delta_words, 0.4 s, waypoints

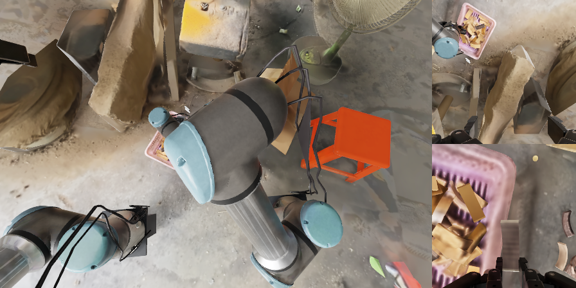R -97 925 262, 27 96 -10, 93 -29 -23, 23. L -391 327 263, -3 87 50, -100 2 -8, 88. Camera 566, 4 96 29, 100 -4 0

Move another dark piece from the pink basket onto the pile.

R right 141 up 11 near 56 tipaway 10 cw 42 tipleft 6 close 23
